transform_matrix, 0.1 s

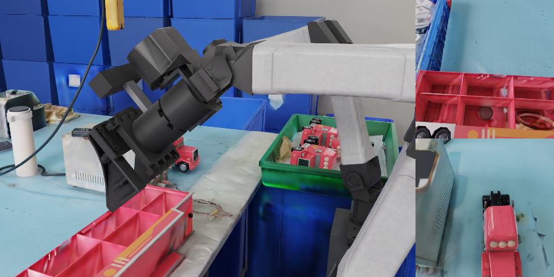R 472 -374 151, 73 2 -68, -1 -100 -5, 73. L 337 234 226, 75 1 -66, 2 -100 0, 74. Camera 20 752 507, 33 -89 -31, -94 -35 0
right matrix: 0.683 -0.009 0.730 0.472 -0.040 -0.999 0.025 -0.374 0.729 -0.046 -0.683 0.151; gripper: 0.073
left matrix: 0.664 0.019 0.747 0.337 0.013 -1.000 0.014 0.234 0.747 0.001 -0.665 0.226; gripper: 0.074

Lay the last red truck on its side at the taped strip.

right matrix: 0.689 0.018 0.724 0.480 0.005 -1.000 0.021 -0.370 0.724 -0.011 -0.689 0.150
left matrix: 0.666 0.019 0.746 0.337 0.013 -1.000 0.014 0.234 0.746 0.001 -0.666 0.226
